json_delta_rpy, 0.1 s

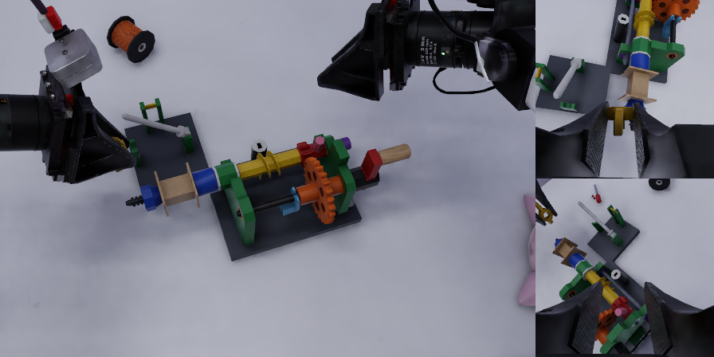R 416 -97 213, 33 88 -35, 85 -44 -30, 42. L 333 148 158, 29 -86 -42, -88 -41 23, 24. Camera 3 12 706, 47 -5 -88, -1 -100 5

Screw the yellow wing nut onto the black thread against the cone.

{"right": {"position": {"x": -1.0, "y": -7.5, "z": -3.3}, "rotation": {"roll": -3.1, "pitch": -1.7, "yaw": 2.2}}, "left": {"position": {"x": -5.2, "y": 3.0, "z": -7.5}, "rotation": {"roll": 0.9, "pitch": -0.6, "yaw": -1.1}, "grip": 0.00}}
